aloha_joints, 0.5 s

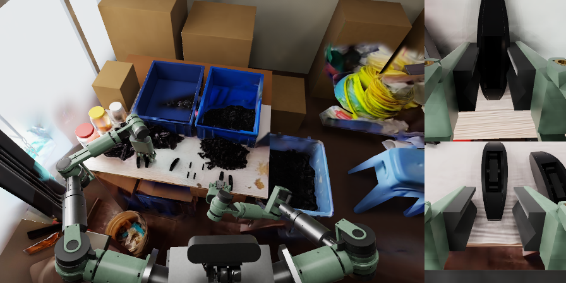R joints 150 -107 -137 -94 -6 125 71, 417 -35 20, 70 -12 -70, -17 -98 0, 30. L joints 16 58 -25 -77 -79 93 -44, 567 342 19, 0 0 -100, -19 -98 0, 18. Camera -117 36 1188, 56 -3 -83, -2 -100 1
[0.279, 1.013, -0.434, -1.342, -1.378, 1.625, -0.772, 0.24, 2.615, -1.874, -2.395, -1.642, -0.113, 2.181, 1.237, 0.39]

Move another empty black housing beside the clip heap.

[0.269, 1.008, -0.438, -1.347, -1.386, 1.637, -0.774, 0.18, 2.615, -1.874, -2.395, -1.642, -0.113, 2.181, 1.237, 0.42]
